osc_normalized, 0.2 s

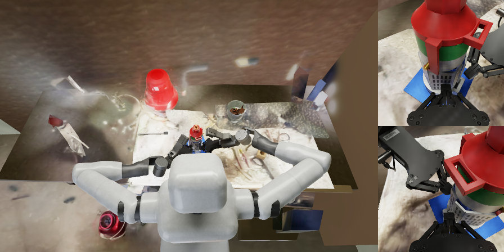R 359 -44 98, 10 81 -58, 99 -12 0, 0. L 369 7 98, 64 -59 -50, -67 -74 0, 0. Camera -124 25 1135, 52 -1 -86, -3 -100 -1

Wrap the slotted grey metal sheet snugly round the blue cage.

[0.012, 0.012, -0.003, 0.011, 0.002, -0.123, 1.00, 0.000, 0.000, 0.000, 0.000, 0.000, 0.000, 1.00]
